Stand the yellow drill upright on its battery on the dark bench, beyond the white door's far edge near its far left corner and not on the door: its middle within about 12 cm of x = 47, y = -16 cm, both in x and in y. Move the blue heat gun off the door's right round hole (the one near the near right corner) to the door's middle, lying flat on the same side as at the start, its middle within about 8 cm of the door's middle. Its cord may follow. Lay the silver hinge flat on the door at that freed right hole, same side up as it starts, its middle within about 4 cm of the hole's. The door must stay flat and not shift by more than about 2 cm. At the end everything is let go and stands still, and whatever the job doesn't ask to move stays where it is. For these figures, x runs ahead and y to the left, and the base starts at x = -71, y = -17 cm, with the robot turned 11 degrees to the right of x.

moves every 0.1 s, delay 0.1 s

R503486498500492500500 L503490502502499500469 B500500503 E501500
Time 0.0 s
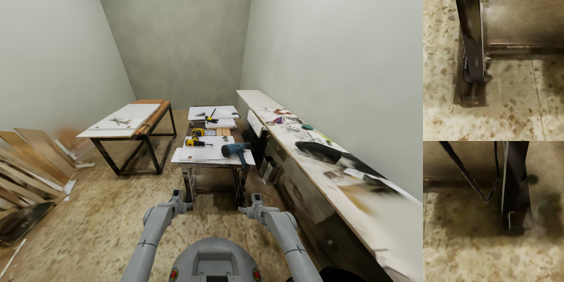C536 R564712346500587550600501499119e557607228 L453710353503585553600497499118e440607232 E500536

R506471497500484499500 L505480504503499500469
R511466494499481498500 L507476503503499501485
R511468492499481498500 L506476502504499501500
R510468492499480497500 L507476502504498500500
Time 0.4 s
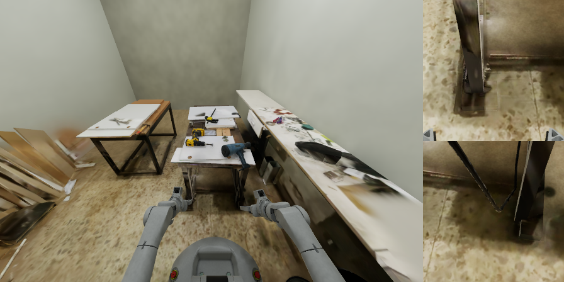C536 R566699346488587549597501523119e570607227 L456700355502582557600497500085e442607229 E500536

R509468492499480496500 L506476502503498501500
R509468494499481496500 L507476503503499501500
R508469494499481497500 L506476503504499501500
R506469495500480496500 L505476503504499501500
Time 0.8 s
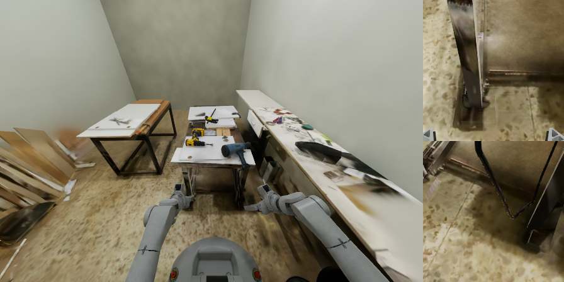C536 R568687343478588542587498549119e590602228 L459690357501579562600498502085e445607226 E500536

R507467499501480496500 L506476503503499500500
R504466500501480496500 L506476504503499500500
R505467501501481495500 L506476504503499501500
R503467501501480495500 L506476504503499501500
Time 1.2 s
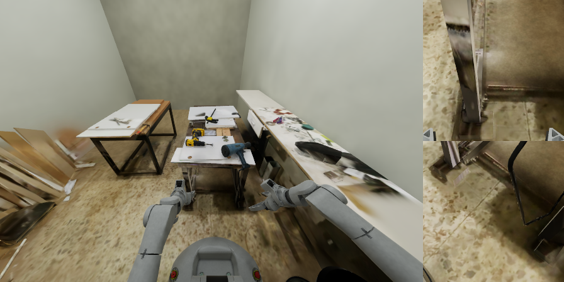C536 R569675341472589536571494570119e607593232 L462680359500576565600498503085e447607224 E500536

R502467501501480496500 L505476504503500501500e499500499
R501467501502480495500 L505476504503500501500e497500499
R501468501502481495500 L506476505503500500500
R500469500502481495500 L507476505503500500500
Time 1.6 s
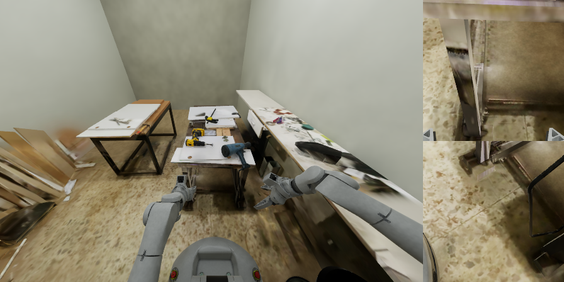C536 R569663340469591528549490587119e619582238 L464670361499573569600498503085e448607224 E500536

R499469501502481495500 L508476505503500500500
R498469500502481494500 L507475506503500500500
R498469501503481494500 L505475507503500501500
R497470501503480494500 L505474508503501501500
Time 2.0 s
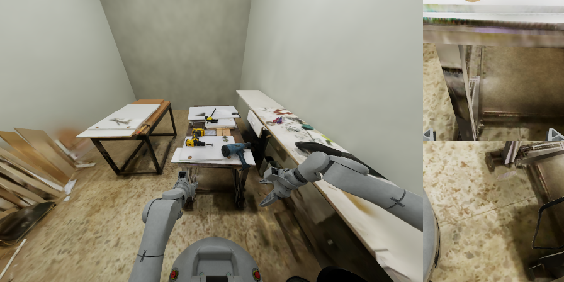C536 R568651339468592522524486596119e626572244 L467661363500570572600498502085e449607225 E500536

R497470501503480494500 L505474508503501500500
R496470502503481494500 L505474508503501500500
R496471502503481493500 L505474509503501501500
R495470503504481493500 L505474509503501501500e496502513
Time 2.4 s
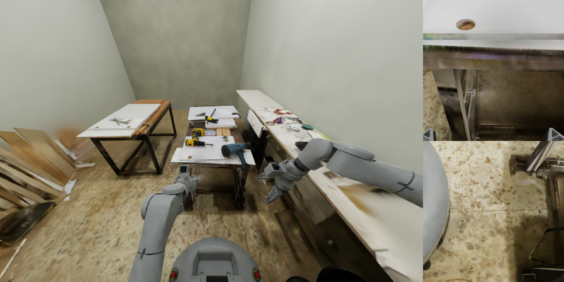C536 R567642338470594516500483599119e629565250 L470652366501567574600498501085e450607227 E500536

R495468505505481493500 L505474510503502500500e495502515
R493469504504482493500 L506474510502503500500
R492469505505482494500 L508473510502503500500
R494477507504489497500e501492512 L505482507
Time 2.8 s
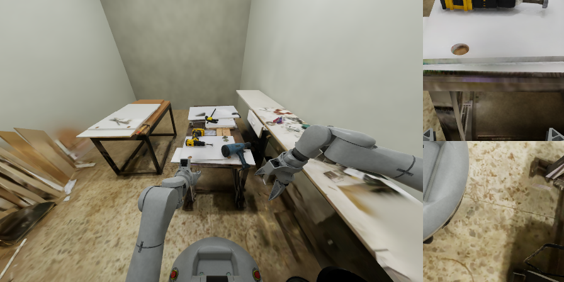C536 R564630338476596513470480593119e630560256 L473641369503565576600498498085e449608232 E500536

R498491503502496499500 L501493503
R500496502
R499498501
hold
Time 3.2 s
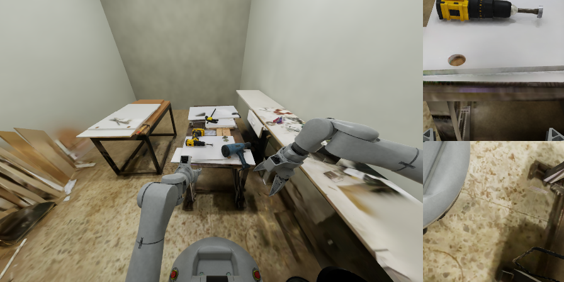C536 R564628339477596514467479592119e631558259 L473640370504564576600498497085e449608235 E500536

B505501500
B510501500
B515501500
B519502500
B521502500
B521503500
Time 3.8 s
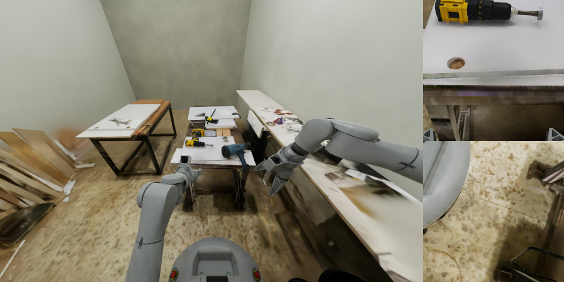C536 R564628340477596514466479592119e631558259 L473640371504564576600498497085e449608236 E500536

B521503500
B521503501
B521503501
B522503500
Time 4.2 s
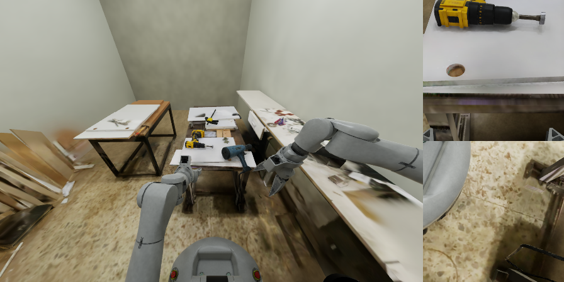C536 R563626341477596514466479592119e630557261 L472638372504564576600498497085e448607237 E500536

B522504500
B522504501
B522504501
B521504501
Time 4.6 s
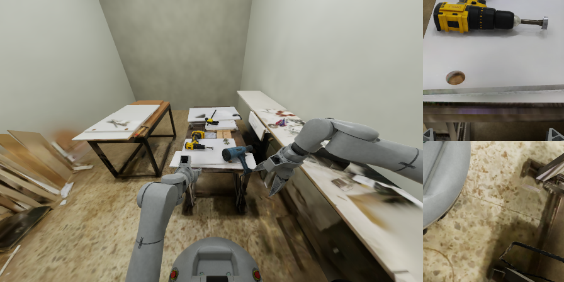C536 R565625337477596514467479592119e632556256 L475637369504564576600498496085e450605233 E500536

B521504500
B521504500
B521503501
B522503501
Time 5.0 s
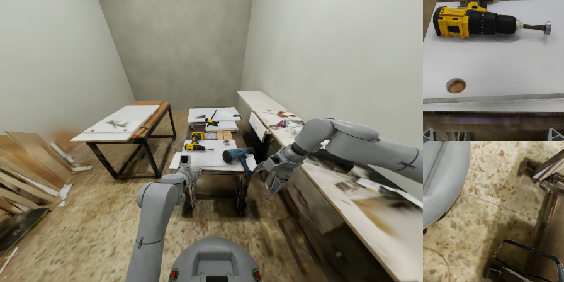C536 R564628339477596513465479591119e632559259 L473640369503564576600498498085e450609234 E500536

B522503501
B522504501
B522504500
B521504500
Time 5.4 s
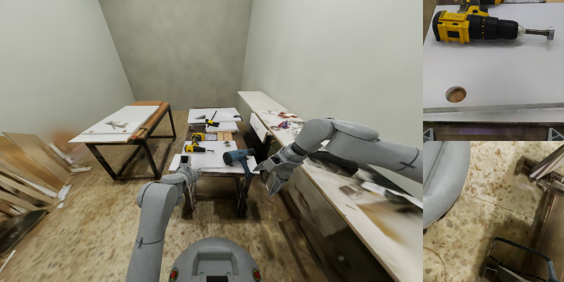C535 R564626340477596514467479592119e631557259 L474638371504564576600498497085e449607235 E500536

B521504500
B521503501
B521503501
B522503501
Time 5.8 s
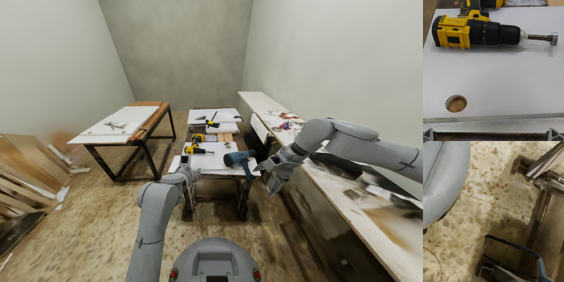C536 R569629341476596513465479591119e638560261 L479641371503564576600498498085e456610235 E500536

B522504500
B522504500
B522504501
B521504500
